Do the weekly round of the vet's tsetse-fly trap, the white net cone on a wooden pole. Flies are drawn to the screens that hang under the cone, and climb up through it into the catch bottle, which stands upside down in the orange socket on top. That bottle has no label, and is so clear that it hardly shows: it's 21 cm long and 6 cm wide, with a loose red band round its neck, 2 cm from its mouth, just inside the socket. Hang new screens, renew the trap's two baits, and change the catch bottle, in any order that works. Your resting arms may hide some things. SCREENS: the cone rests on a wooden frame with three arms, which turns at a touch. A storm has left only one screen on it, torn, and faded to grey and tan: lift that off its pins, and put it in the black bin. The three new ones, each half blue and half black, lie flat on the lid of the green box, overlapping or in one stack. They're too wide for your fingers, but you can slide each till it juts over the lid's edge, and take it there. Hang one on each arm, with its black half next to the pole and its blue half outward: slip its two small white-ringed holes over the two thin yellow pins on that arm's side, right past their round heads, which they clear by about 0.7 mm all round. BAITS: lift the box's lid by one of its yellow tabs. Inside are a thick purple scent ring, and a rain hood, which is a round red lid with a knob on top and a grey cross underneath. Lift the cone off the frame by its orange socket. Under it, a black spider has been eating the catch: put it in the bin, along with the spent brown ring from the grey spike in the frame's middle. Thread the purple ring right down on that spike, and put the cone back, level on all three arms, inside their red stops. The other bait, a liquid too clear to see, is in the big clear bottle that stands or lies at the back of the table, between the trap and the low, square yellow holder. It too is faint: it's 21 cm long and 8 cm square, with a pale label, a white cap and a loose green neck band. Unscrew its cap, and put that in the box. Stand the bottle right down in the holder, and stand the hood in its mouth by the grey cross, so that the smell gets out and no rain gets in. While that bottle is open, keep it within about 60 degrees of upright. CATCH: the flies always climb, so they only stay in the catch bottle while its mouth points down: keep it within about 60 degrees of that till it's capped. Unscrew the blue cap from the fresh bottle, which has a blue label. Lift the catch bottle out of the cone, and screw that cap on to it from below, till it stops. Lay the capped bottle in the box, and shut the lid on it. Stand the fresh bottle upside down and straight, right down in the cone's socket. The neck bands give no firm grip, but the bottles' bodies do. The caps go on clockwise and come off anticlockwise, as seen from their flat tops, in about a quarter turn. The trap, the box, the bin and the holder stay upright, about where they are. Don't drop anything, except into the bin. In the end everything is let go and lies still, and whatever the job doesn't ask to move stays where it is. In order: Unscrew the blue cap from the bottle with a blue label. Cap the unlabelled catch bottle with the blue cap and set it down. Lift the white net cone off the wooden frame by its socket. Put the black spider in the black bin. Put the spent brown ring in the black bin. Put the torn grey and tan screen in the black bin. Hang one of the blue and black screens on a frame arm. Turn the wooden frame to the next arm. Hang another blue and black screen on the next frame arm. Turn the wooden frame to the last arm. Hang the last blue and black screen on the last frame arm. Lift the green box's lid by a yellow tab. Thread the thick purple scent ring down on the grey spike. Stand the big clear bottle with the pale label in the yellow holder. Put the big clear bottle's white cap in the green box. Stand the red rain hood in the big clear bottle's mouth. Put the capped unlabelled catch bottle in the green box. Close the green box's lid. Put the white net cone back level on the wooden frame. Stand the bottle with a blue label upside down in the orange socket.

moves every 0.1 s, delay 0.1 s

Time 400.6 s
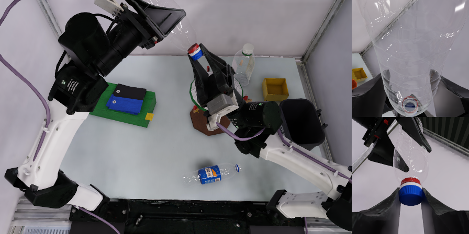C559 R507607356436431533576440523029 L499589369563480575541426447054

R501499498469468518490 L506501498
R501498499476474514490 L506500498
R502497497483481511490 L506498497501504500490
R502496495488486508490 L506497496501504499490
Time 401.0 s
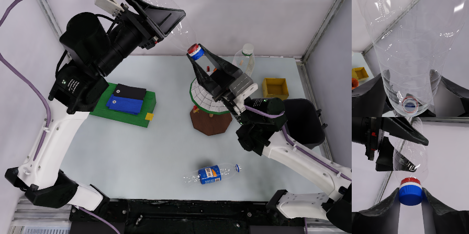C559 R507606356438430535574462555030 L499590370562482576542426448054

R502496495493491505490 L506497496501504499490
R502495494495494504490 L505497495501504499490
R502495494497495503490 L505497495501504500490
R502495495497496502490 L505497495502504500490
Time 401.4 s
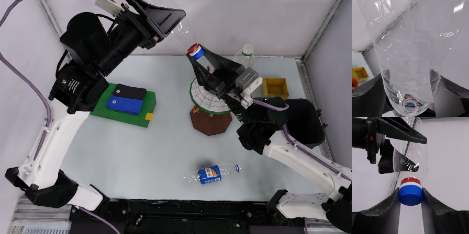C559 R507606357438430536572468562029 L499590370562482576542425448054

R502496495498496502490 L505497495502504500490
R502497496499497502490 L505498496501503500490
R502497497 L504499497
R502498499 L503499498
